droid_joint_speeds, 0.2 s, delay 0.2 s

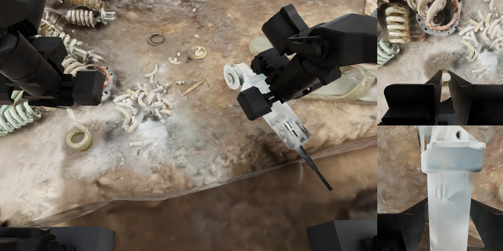R joints 29 103 70 -43 0 2, 327 -134 51, 20 10 -97, 44 -90 0, 54. L joints -2 86 68 -64 1 1, 285 299 123, 14 -2 -99, -5 -100 2, 6. Camera 5 61 539, 48 -1 -88, -2 -100 0

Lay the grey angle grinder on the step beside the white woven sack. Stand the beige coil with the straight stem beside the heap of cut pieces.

[0.01, 0.01, -0.01, 0.01, 0.00, 0.00, 0.84, 0.00, 0.01, -0.01, 0.01, 0.00, -0.01, 1.00]
